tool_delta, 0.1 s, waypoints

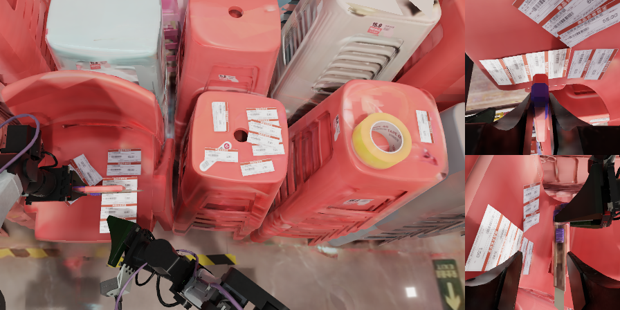R -136 874 141, -88 32 35, -27 -95 17, 54. L -232 880 227, 21 97 11, -4 -11 99, 16. Camera 975, 15 92 36, 99 -17 0

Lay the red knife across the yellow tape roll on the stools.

R485501495494494490501 L503469514522496491484
